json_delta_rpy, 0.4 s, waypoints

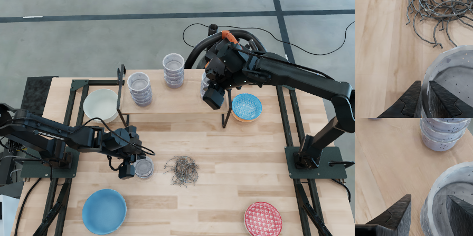R 191 -88 268, 30 56 -77, 89 -46 1, 27. L 7 150 75, 2 -65 -76, -100 -3 0, 6. Camera -298 4 1022, 44 2 -90, 0 -100 -2

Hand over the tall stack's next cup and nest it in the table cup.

{"right": {"position": {"x": 0.5, "y": 0.1, "z": -0.3}, "rotation": {"roll": 0.1, "pitch": 0.0, "yaw": 0.2}, "grip": 0.35}, "left": {"position": {"x": 1.8, "y": 0.5, "z": -17.9}, "rotation": {"roll": 0.3, "pitch": 0.0, "yaw": 0.3}, "grip": 0.00}}
